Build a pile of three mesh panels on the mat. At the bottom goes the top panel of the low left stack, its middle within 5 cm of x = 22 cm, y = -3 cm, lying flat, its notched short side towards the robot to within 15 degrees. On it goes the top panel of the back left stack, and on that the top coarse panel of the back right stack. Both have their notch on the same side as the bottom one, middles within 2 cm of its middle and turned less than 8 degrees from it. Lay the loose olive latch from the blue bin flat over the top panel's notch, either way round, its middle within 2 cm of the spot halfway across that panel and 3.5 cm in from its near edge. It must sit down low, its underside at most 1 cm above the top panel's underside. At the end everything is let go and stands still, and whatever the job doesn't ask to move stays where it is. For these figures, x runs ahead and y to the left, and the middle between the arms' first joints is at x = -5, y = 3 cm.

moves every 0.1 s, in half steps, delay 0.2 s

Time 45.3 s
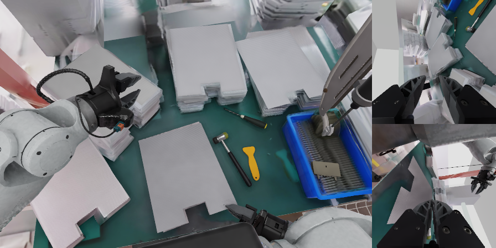C566 R530676271412517544493403523002e625598257 L471614335546549574481587454030e393621237

R499514501
R500508500
hold
hold
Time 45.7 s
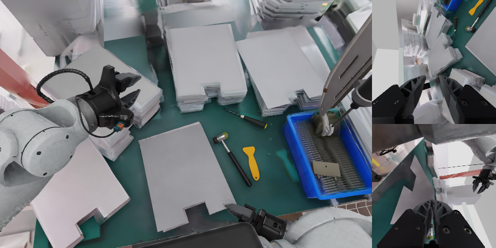C566 R530678271412517544493403523002e625599256 L471614335546549574481587454030e393621237

hold
R500510497499498487514
R499520496497496476508
R500520494495496473511
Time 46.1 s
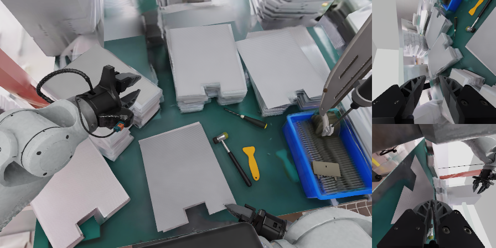C566 R530680271413523543486404523008e625598258 L471614335546549574481587454030e393621237

R500520494495498473507
R498522494495498473511
R496522493495496473507
R497524497496496474506
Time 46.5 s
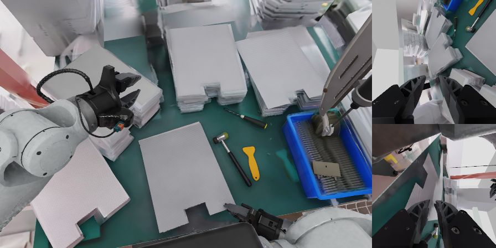C566 R530685270418540541468409526019e625594260 L471614335546549574481587454030e393621237

R497524500496496474500
R497524497497498476500
R499522496499498477500
R501510486498498489500
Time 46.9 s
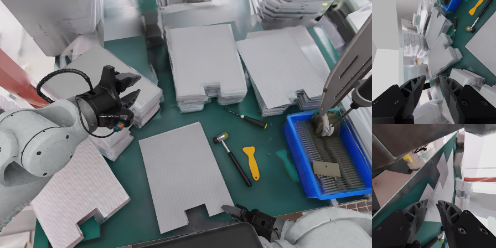C566 R530692269428559537448419528025e624593261 L471614335546549574481587454030e393621237

R503496479
R509494471
R509490471497500503500
R507466478491500516511
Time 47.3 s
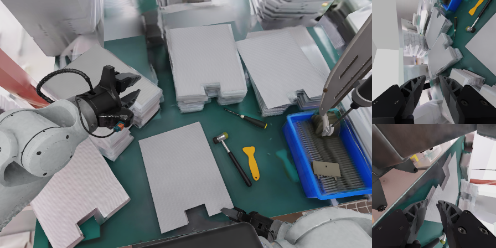C566 R531691266429561536446421527025e624592262 L471614335546549574481587454030e393621237

R508446488486498529511
R522454504481502527511
R537468521479508521506
R546478534478514517506
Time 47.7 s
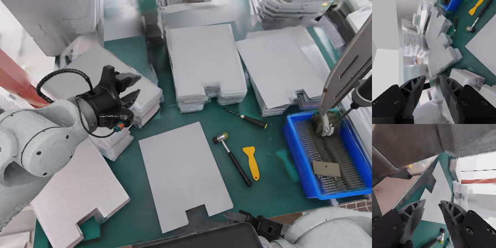C566 R533681265419549531464415539039e622584266 L471614335546549574481587454030e393621237

R551484543475516514500
R554486546475516514505
R555486547475516514500
R555488547475518514505
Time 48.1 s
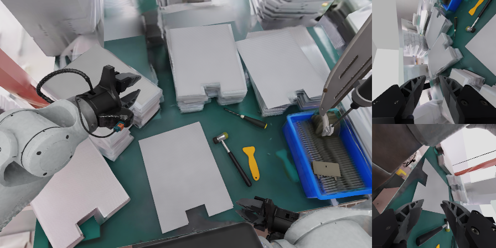C566 R541677272416544532479420556045e619576270 L471614335546549574481587454030e393621237

R554488549476518516500
R552486547476516516505
R555486547475516514500
R556486542480514510500
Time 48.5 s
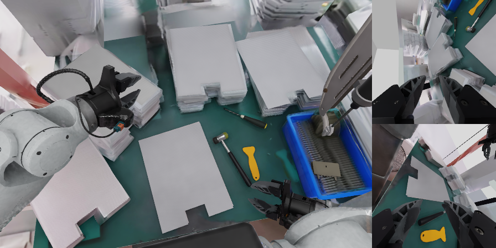C566 R553674282415540535500433574052e617570273 L471614335546549574481587454030e393621237

R554486537484512506500
R553486530486510502505
R555486523489508497505
R554486516493506493500
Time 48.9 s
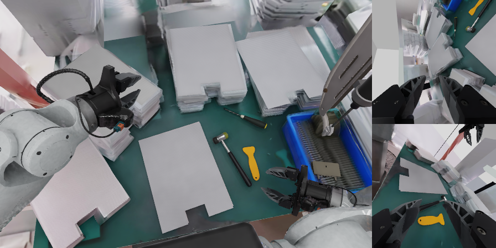C566 R562671289416539537509442581055e614566274 L471614335546549574481587454030e393621237

R555486510496502490500
R554486503500498484500
R555484499504496480500
R556484491509494474500
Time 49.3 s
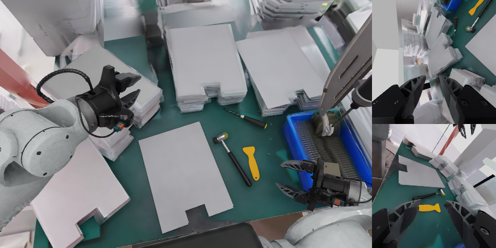C566 R573667291420546538507444583057e610559275 L471614335546549574481587454030e393621237

R555486486512492471500
R553482482513490470500
R552482480515490468500
R548484482513490470500
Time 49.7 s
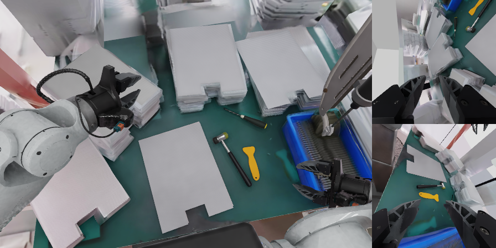C566 R584664289428558537490438578057e606552275 L471614335546549574481587454030e393621237

R541486483510492475500e486470478
R533488486510494481500e492474475
R519492494506496489500
R514496495503498492500
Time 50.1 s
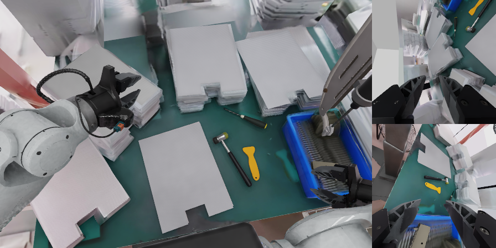C566 R593662286437567538473435571057e602546273 L471614335546549574481587454030e393621237

R516496494503496489500
R516494491503496489500
R515494492503498492500
R513496494503498492500e500490484
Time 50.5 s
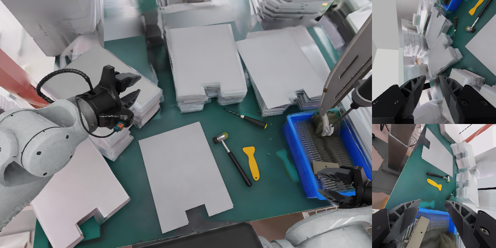C566 R596660284441571539467435568057e601544271 L471614335546549574481587454030e393621237

R512496495503496492500e498490483
R513494497505498493500
R510496496503498495500
R506498498
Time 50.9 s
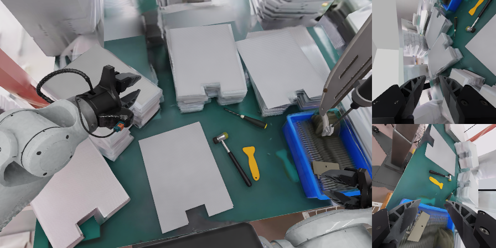C566 R598660283444573540462435566057e600542270 L471614335546549574481587454030e393621237

hold
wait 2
L504502504500500497500e503502503
L514506519499502493500e508508512
L528514537498504486500e515516526
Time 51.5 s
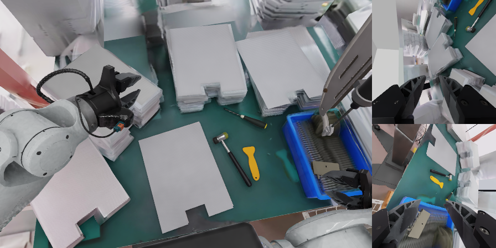C566 R599660283444573540461435565057e600542269 L472614335546549574481587455030e394622238

L543522555500504482500e522522537
L561536566499506477500e531526547
L581550573497508476500e539528556
L596566575499506477500e549528564
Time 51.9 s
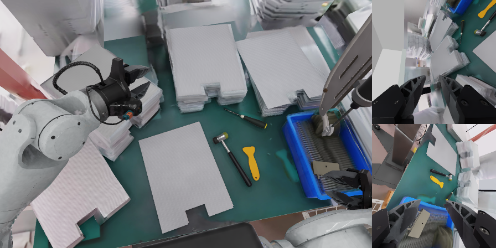C566 R599660283444573540461435565057e600542269 L480617345555542573492589455030e398625245

L615580572498508480500e557526570
L632596562497512484500e565520573
L643604550499512490500e571514574
L648610532504512496500e577510571
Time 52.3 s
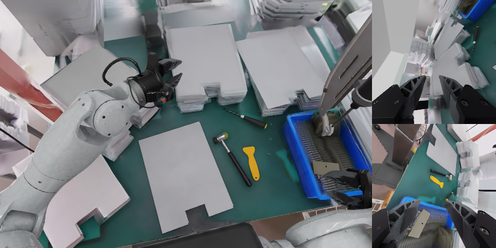C566 R599659283444573540461435565057e600542269 L504632361565532569504590456030e410630258

L649612515508514501500e581504567
L643610501511516506500e583496563
L631600491515516511500e583492557
L616588483521516511500e581488549
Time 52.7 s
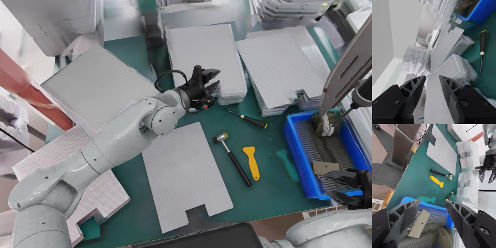C566 R599659283444573540461435565057e600542269 L534652365572525565502592462030e425632272

L599576479523518511500e576484540
L581562479523518514500e569482532
L563546484522516513500e559484525
L549532486521514508500e548486518
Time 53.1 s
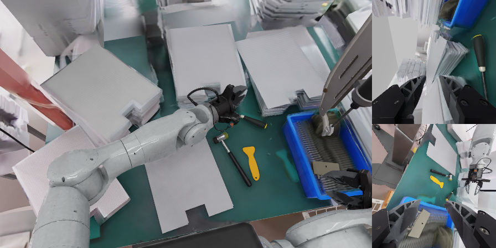C566 R599659283444573540461435565057e600542269 L556667361578520559492597477030e441629280

L532522491517510507500e536488513
L517512495511506506500e521492508
L507504499505502503500e508496503
hold
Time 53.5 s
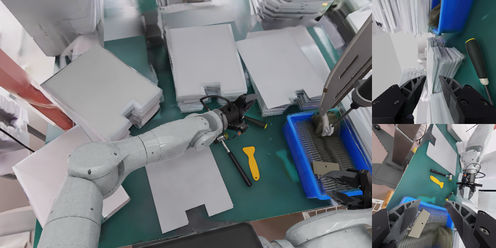C566 R599659283444573540461435565057e600542269 L564671359581517555486599490030e449627283

hold
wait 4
L509502508
L518506514
L522508513
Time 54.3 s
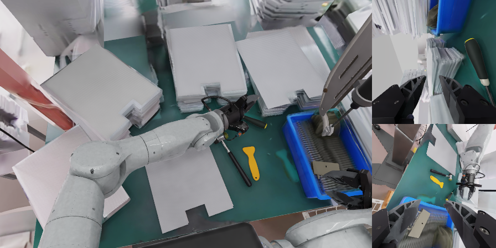C566 R599659283444573540461435565057e600542269 L564671359581517556486599491030e451627284

L522508513
L523504514
L515502511
L515502511
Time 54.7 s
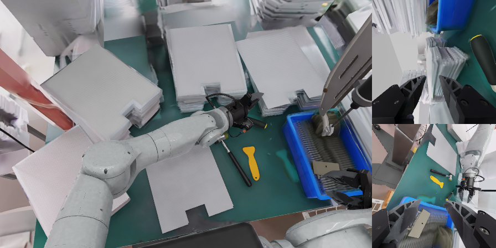C566 R599659283444573540461435565057e600542269 L569672362581517555485599491030e457627284

L519502512
L515500508
L505502503497500500470
L500502500497500500470
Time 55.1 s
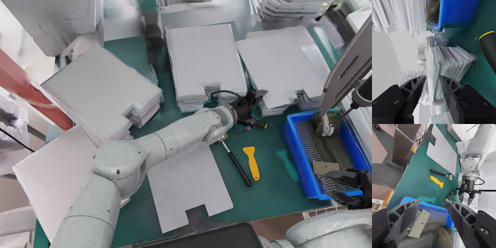C566 R599659283444573540461435565057e600542269 L572672365581517556485599491030e462627284

L501500499500500500485
hold
hold
hold
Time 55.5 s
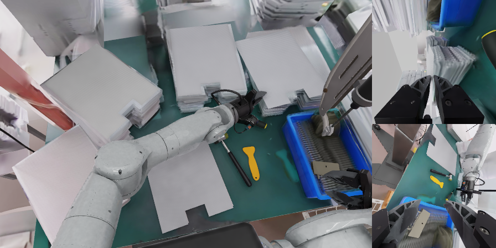C566 R599659283444573540461435565057e600542269 L572672365581517556486599491005e462627284

L499490499502500496496
L497478500505500493496
L497476500505500493497
L496474501503500492498
L496470501503500492498
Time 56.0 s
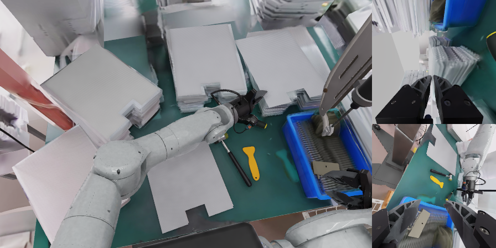C566 R599659283444573540461435565057e600542269 L572669365582513556489599493003e461627284

L496472501505500493499
L497468503506500492499
L497466503506500492499
L497468503506500492499
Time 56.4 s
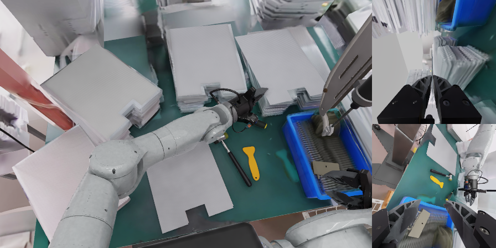C566 R599659283444573540461435565057e600542269 L572663365582507556494600496002e459627284

L499478501503500495499
L499492501
L500496503
L500496503
